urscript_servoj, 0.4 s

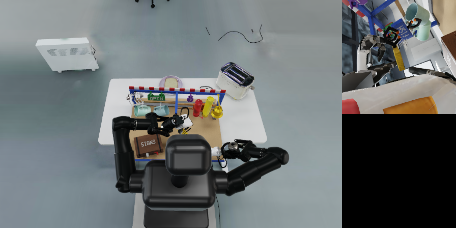R joints 75 -62 -27 115 82 8 -29, 279 -89 196, 70 70 14, -25 43 -87, 30, tips -44 118 188, -51 176 199, -51 123 149, -71 125 142, -93 128 136. L joints -112 15 7 -97 61 -29 27, 337 -31 220, -31 5 -95, 74 -61 -27, 37, tips -1 132 172, 4 193 184, 17 140 131, 32 150 122, 53 158 115. Camera -172 33 1299, 51 1 -86, 3 -100 0
servoj([1.3145, -1.0847, -0.4631, 2.0110, 1.4241, 0.1436, -0.5053]) # right
rq_move(174) # right
set_thumb([-0.044, 0.118, 0.188]) # right
set_index([-0.051, 0.176, 0.199]) # right
set_middle([-0.051, 0.123, 0.149]) # right
set_ring([-0.071, 0.125, 0.142]) # right
set_little([-0.093, 0.128, 0.136]) # right
servoj([-1.9601, 0.2550, 0.1212, -1.6975, 1.0712, -0.5017, 0.4719]) # left
rq_move(154) # left
set_thumb([-0.001, 0.132, 0.172]) # left
set_index([0.004, 0.193, 0.184]) # left
set_middle([0.017, 0.140, 0.131]) # left
set_ring([0.032, 0.150, 0.122]) # left
set_little([0.053, 0.158, 0.115]) # left

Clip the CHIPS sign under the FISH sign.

servoj([1.3314, -1.0320, -0.4374, 1.9788, 1.4693, 0.1126, -0.5080]) # right
rq_move(154) # right
servoj([-1.9620, 0.2548, 0.1236, -1.6975, 1.0699, -0.4995, 0.4706]) # left
rq_move(255) # left
